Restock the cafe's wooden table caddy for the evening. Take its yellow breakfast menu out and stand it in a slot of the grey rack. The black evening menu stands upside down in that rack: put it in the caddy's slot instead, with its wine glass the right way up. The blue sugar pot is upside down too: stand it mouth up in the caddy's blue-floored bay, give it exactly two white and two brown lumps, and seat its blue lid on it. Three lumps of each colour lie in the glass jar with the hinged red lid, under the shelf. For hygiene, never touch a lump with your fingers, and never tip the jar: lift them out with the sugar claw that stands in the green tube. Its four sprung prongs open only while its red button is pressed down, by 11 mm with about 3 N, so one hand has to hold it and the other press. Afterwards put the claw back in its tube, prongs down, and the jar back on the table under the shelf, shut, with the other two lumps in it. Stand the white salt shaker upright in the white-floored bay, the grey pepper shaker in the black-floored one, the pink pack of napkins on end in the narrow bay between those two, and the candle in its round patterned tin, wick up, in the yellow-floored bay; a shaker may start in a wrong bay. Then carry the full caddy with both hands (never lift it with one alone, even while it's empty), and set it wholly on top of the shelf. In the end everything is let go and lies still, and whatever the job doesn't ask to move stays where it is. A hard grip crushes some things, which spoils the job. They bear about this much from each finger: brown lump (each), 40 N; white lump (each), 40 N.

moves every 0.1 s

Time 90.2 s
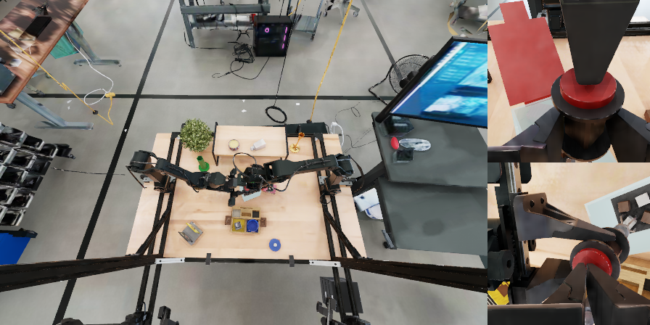C565 R502716315452588504588548497000 L504724316593535496496499400025

R500500500 L501504499
R501492500
R500487500
R500487500
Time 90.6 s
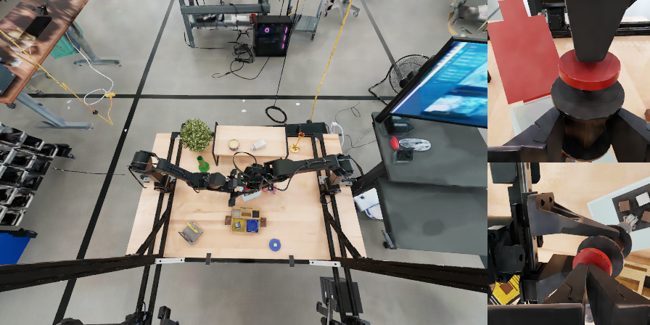C565 R502713315452588504588548498000 L504725316594535496496499400025

R500492500
R500497500
R500495501 L500495501
R501490501 L500489502
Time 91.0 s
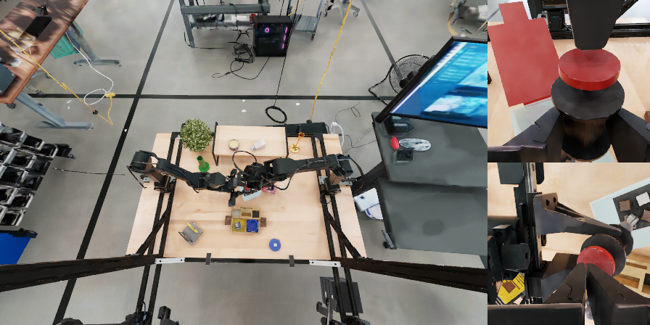C565 R502711315452588504588548497000 L504723316594535497497499400025

R501485502500500502500 L500486501
R501486502 L500485502
R501485501500500503500 L501485502
R501484501500500504500 L501485502
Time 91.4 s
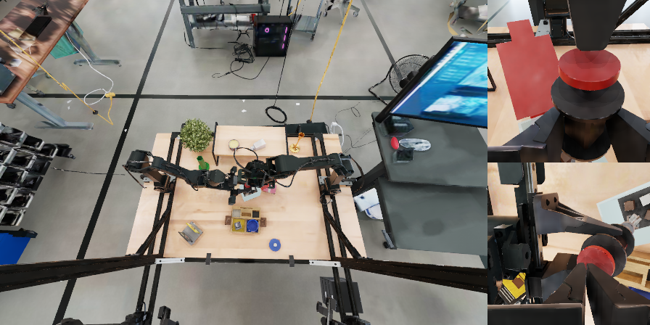C565 R503705316450586504586550497000 L504718317594535497497499400025

R501485501500500504500 L500485501
R501484500500500504500 L499485500
R500484500501499504500 L499486500
R501484500501499504500 L499486500
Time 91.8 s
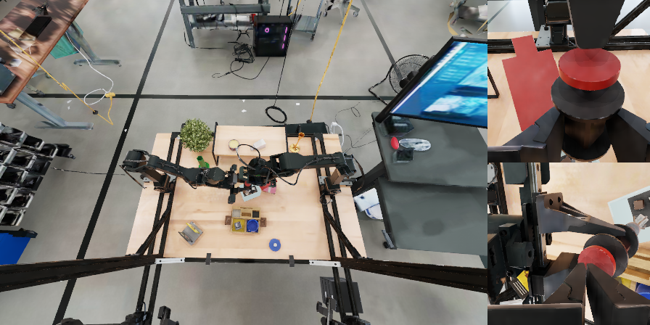C565 R503700316446584504584554497000 L504713317594535497497499400025

R501486500500500504500 L500484500
R501485500500500504500 L500485499
R500484500500500504500 L499485500
R500484500500500504500 L499485500
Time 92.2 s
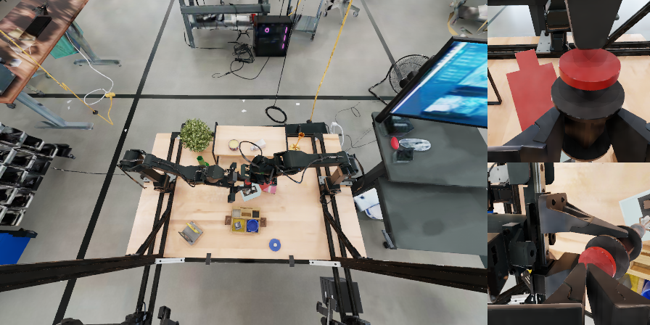C565 R503695316441581504581559498000 L504707317594535497497499400025

R501485500500500504500 L499485500
R501485499500500504500 L500485500
R501485500 L500484500
R500484500 L499485500
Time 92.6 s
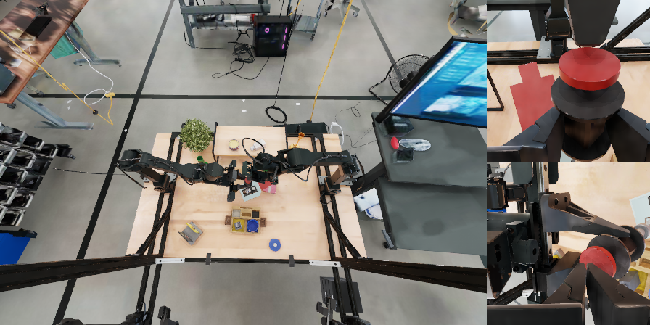C565 R503688316438578504578563498000 L504700317594535496497499400025

R500491500 L500491501
R500498500 L500497500
hold
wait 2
R500500495 L501500495
